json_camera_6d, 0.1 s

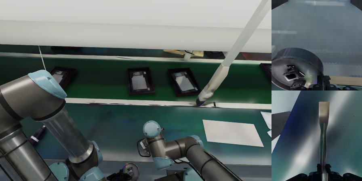R 143 317 879, 25 49 84, -49 -69 54, 9. L -80 451 786, 3 7 100, -100 1 3, 6. Camera 935, 2 -62 -78
{"right": {"position": [0.143, 0.317, 0.879], "rotation": [-0.839, 0.540, -0.066, -0.485, -0.688, 0.540], "gripper": 0.009}, "left": {"position": [-0.080, 0.451, 0.786], "rotation": [0.004, 0.997, -0.073, -1.000, 0.006, 0.031], "gripper": 0.006}}

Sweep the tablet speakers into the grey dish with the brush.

{"right": {"position": [0.213, 0.288, 0.914], "rotation": [-0.837, 0.542, -0.074, -0.490, -0.684, 0.540], "gripper": 0.000}, "left": {"position": [-0.079, 0.382, 0.802], "rotation": [0.007, 0.997, -0.073, -0.999, 0.010, 0.035], "gripper": 0.000}}
